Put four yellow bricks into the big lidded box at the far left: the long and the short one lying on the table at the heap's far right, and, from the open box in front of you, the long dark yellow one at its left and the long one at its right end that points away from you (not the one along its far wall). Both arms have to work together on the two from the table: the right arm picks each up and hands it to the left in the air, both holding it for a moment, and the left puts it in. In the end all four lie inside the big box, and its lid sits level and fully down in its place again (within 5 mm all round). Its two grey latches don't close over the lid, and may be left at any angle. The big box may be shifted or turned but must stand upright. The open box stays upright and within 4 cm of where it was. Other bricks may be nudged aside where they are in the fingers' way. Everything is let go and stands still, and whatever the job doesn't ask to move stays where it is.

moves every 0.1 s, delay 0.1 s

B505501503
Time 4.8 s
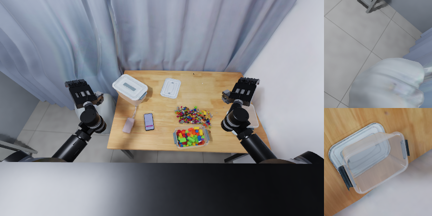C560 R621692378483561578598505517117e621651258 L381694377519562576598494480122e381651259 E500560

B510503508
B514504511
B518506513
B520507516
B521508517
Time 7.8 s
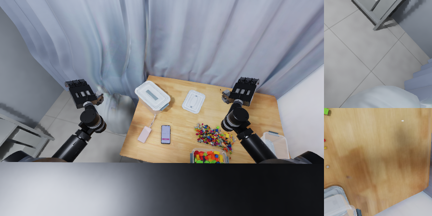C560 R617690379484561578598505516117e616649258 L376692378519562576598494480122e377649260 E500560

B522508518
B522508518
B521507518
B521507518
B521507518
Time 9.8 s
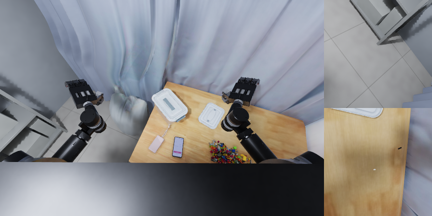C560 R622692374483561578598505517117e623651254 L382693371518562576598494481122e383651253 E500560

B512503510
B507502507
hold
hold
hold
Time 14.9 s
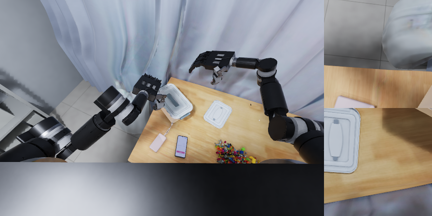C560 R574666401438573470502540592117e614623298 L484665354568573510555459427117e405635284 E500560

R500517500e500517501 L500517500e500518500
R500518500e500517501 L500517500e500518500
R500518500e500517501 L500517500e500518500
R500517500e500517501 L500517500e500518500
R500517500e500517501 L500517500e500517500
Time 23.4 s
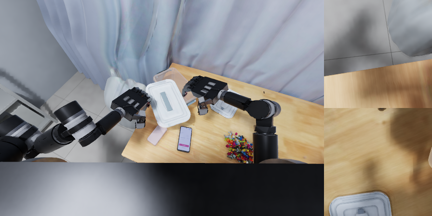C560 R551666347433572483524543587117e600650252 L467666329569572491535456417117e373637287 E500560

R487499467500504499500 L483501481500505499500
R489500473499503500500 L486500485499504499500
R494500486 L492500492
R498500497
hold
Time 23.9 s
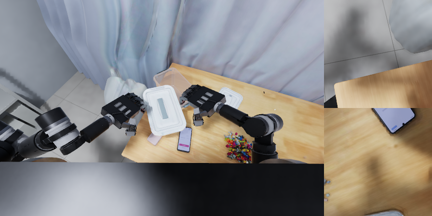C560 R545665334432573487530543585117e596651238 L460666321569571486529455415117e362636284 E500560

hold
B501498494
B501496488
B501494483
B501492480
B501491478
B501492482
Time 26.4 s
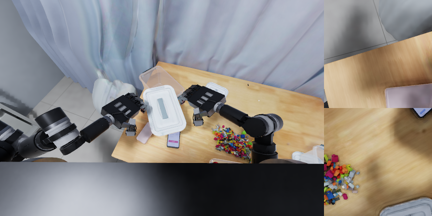C560 R546664333432573486529543585117e597650238 L460664320569571487530455416117e363635281 E500560

B487483489
B486483489
B486483489
B486483489
B486483489
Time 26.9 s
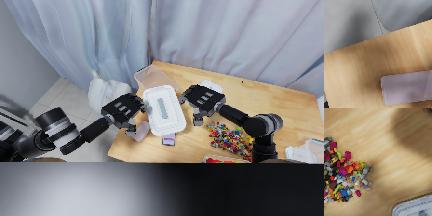C560 R550665335432573487529543585117e601651240 L464665323569571486529455416117e367636285 E500560

B487483489
B487483489
B491487486
B495491483
B498494480
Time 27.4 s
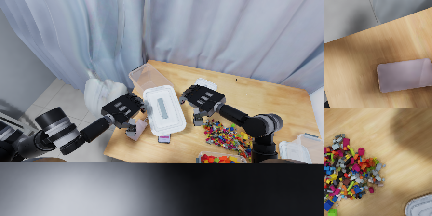C560 R550665335432573487530543585117e600651239 L464665323569571486529455415117e366636285 E500560

B500497478
B502498477
B503498476
B504498476
B505498475
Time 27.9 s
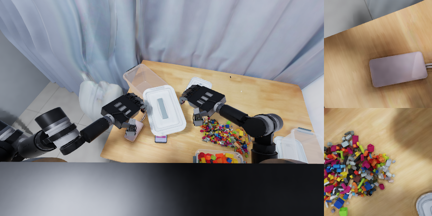C560 R552665331432573488532543584117e601651235 L466665321569571484527455415117e368636286 E500560

B506498475
B506498475
B506498475
B506498475
B507498475
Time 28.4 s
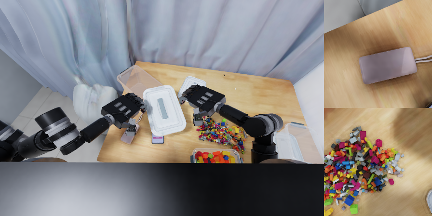C560 R549659331432573487530543585117e599645236 L463660319569571486529455415117e366630281 E500560

B507498475
B507498475
B506499475
B506499475
B506499475
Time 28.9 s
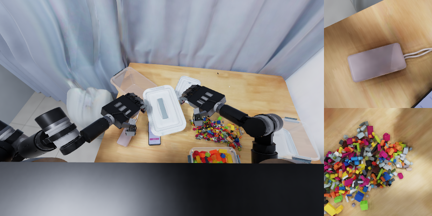C560 R544665334432573487530543585117e594651238 L459666322569571486529455415117e361636285 E500560

B506499475
B507499475
B507499475
B507499476
B507499476
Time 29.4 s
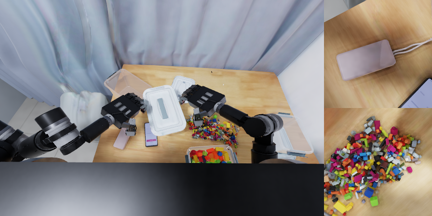C560 R544665335432573487530543585117e594651240 L458666323569571486529455415117e360636285 E500560

B506499475
B506498475
B506498475
B506498475
B507498475
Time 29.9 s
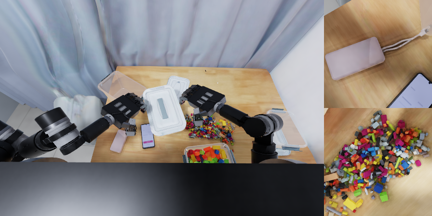C560 R544665335432573487530543585117e594651240 L458666323569571486529455415117e360636285 E500560

B506499481
B504499487
B503499491
B502499494
hold
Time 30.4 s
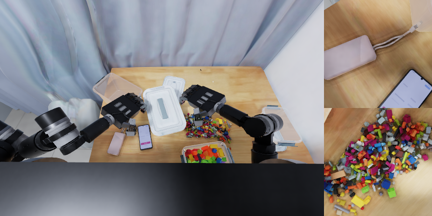C560 R547666333432573487530543585117e597652238 L461667321569571486529455415117e363637283 E500560

hold
hold
hold
hold
hold
R500515500 L501515499
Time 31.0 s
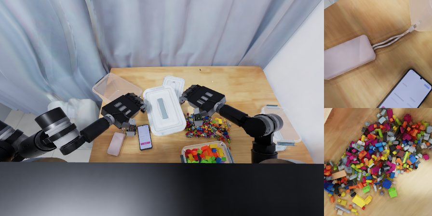C560 R547666333432573487529543585117e598652238 L461667321569571486529455416117e363638282 E500560

R501530499499499499500 L502530497499499500500
R502540497498498499500 L502539495498498501500
R502544499498499499500 L502543495498498500500
R501545502 L500544499e498516467
R498544505e521503503 L498545504498500501500e500515467
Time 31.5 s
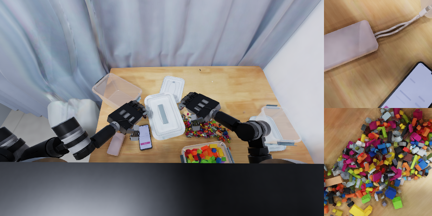C560 R547685334434573485529544585117e604654233 L462684320570571487531454417117e362642273 E500560

R497544508e521502510 L497545507
R498543513 L496543511
R497537512 L495537511e502507482
R496532510 L496532510e505508481
R497523507 L498524505
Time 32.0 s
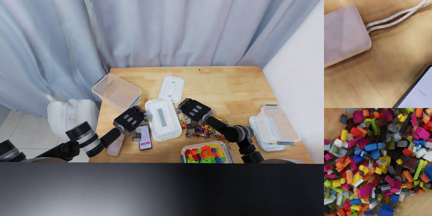C560 R545707339434573484529544585117e611654237 L460707325569571486531453417117e362647262 E500560

R499514504 L498515503
R501508502 L499509501
R501505501 L499505499e503504488
R504503501 L496503498e499504487
R507501502 L493502497
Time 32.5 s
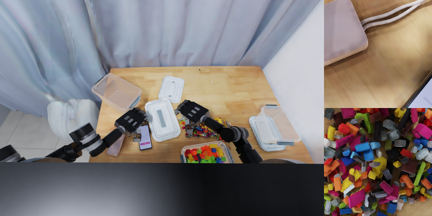C560 R545713341434573484529545585117e614654240 L459713327569571486531453418117e363649258 E500560

R508500503 L492500498
R507500503 L493500498
R504500501 L497501498
L499500499
hold
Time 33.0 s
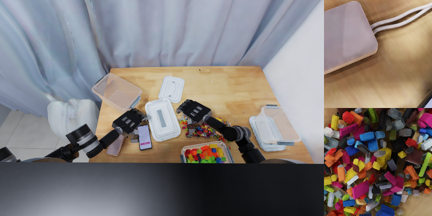C560 R548713342434573484529545585117e616654241 L456713325569571485531452418117e361649256 E500560

hold
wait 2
R500489500 L502495496
R501478501 L504489491
R506472504501503500500 L507480485
R511469506503506501500 L509473481
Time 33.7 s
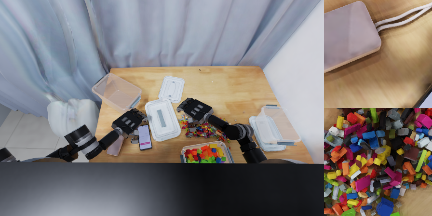C560 R549707342434573485529545585117e614654239 L457709323569571486532453418117e361649255 E500560

R518476511506512502494e491500481 L511465481
R524485515508518502494 L512459481
R530492516512521502494 L512452485
R534495518515523503493 L513446489e513495532
R536496516516521503493 L514444497500499498500e516490545
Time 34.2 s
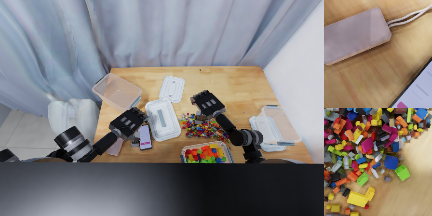C560 R563696351431570519554531578104e607654227 L463687313569571485532452418117e366649257 E500560

R536494515519518503492 L513443504500500497500
R536492513521512503492 L513452510496497491495
R536492511521507502491 L514462516492494486495e504487528
R534494508519499499491 L513475523488491480493e491489517
R530496505517493498490e548501506 L512484530485489475492
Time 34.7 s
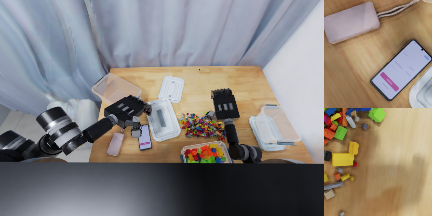C560 R583691359437549559571506570082e612652219 L471662317582555484527438426108e373644274 E500560

R526502501511487497492e557497509 L510490530483488474492
R522508496504482496490 L511491530483488474491
R521513491496480496492 L511491530483488474493
R520519487490479495490 L512491530482488473491
R519520485486481496493 L512492529482488473492
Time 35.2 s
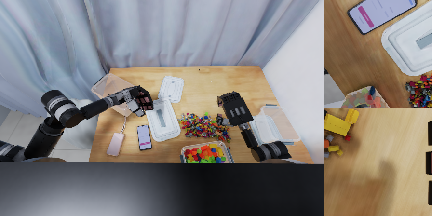C560 R594695356421546541546500589059e647647226 L478655334600502496500410455085e368645269 E500560

R518521484482484497492 L512492529482488473492
R515517487484487497500 L513491529482488473494
R513513490488490497500 L513491529482488473491
R507506496495495498500 L514491529483488473492
R504500502 L514491528482488473491
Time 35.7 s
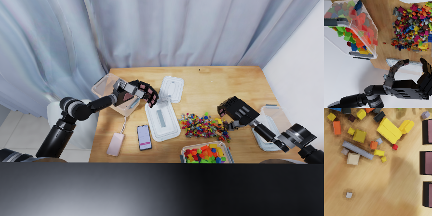C560 R600705348417555505522525594051e675632240 L485649351585454527458411483062e377649263 E500560

L514491527483489474493
L514491527484489475492
L512493522486491479496
L510495516490493484495
L505498508495496492500
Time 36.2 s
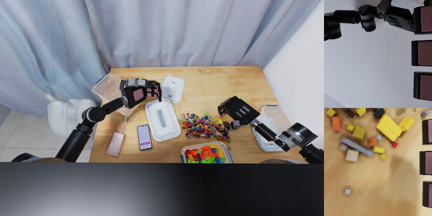C560 R601704348417556505522524594051e675632241 L492644365550435558424436494043e392651259 E500560

hold
hold
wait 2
R493509504499503506492
R487518508499506512492
R485523508499506513500
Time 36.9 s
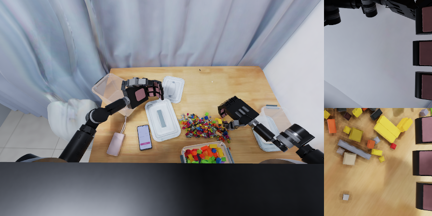C560 R599707350414550508523526594042e672634241 L493644366546435561421439494044e395651259 E500560

R486524508499505512500
R492518504499503506496
R497513500
R499506500
hold
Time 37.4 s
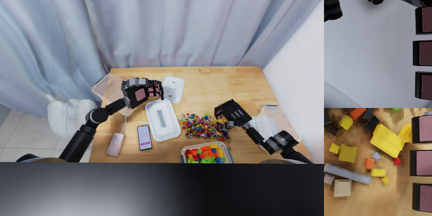C560 R595716352409539513525530592038e660642243 L493644366546435561421439494044e395651259 E500560

hold
hold
R500503501
R500505501
R499506501501500500500
R499508501
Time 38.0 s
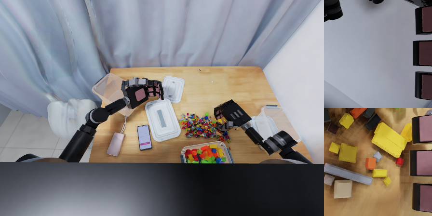C560 R595718353409539513525530592038e659643244 L493644366546435561421439494044e395651259 E500560

R500505502
R500502503
R499501507
R499500510
R499499514
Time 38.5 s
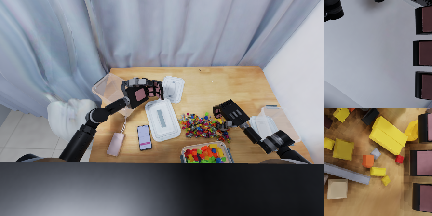C560 R595720355409539513525530592038e657644247 L493644366546435561421439494044e395651259 E500560

R500500517
R501500519
R501499520
R500499520
R500500520
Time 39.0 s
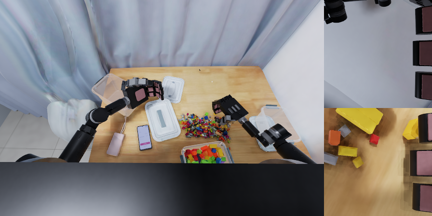C560 R595720365409539513525530592038e654644255 L493644366546435561421439494044e395651259 E500560

R501500520
R501499520
R500499515
R500499510
R500492504
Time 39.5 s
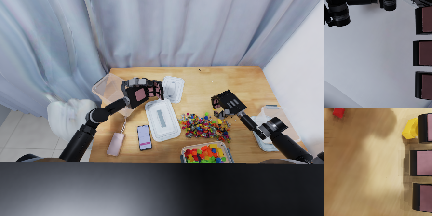C560 R595720374409539513525530592038e650643263 L493644366546435561421439494044e395651259 E500559

R500486501
R501488504503499494500
R500490508505498488500
R499493512507498483500
R500496514509498478500
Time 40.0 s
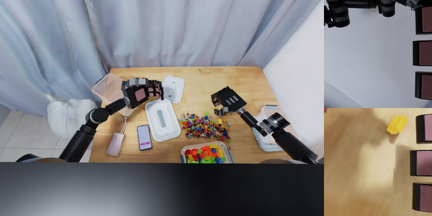C560 R596714377415550514527521594038e653641263 L493644366546435561421439494044e395651259 E500560

R498497512507498481505
R498497511506498484505
R499498507504499492500
R498499501e496503498
hold
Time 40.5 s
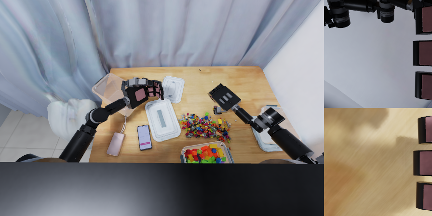C560 R595713383431570518528502596042e652641264 L493644366546435561421439494044e395651259 E500560

hold
hold
hold
R495501498498500502500
R489502496496500505500
R488502496496500505500
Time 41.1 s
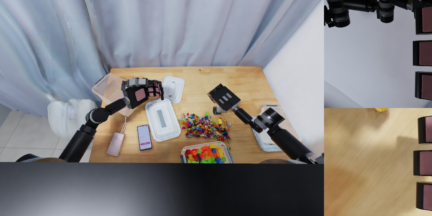C560 R594713382429569517528505596042e652641264 L493644366546435561421439494044e395651259 E500560

R488502496497500505500
R493500498498500503500
hold
hold
hold
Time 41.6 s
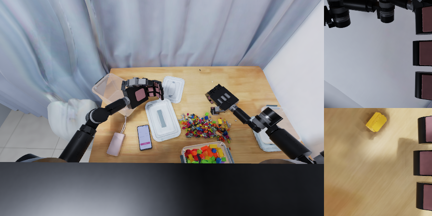C560 R590714380425565514527511596042e651642265 L493644366546435561421439494044e395651259 E500560

hold
R508505501503499497500
R516510502505498493500
R515513501503499494500
R511514500503500496500
R505513500
R500513500
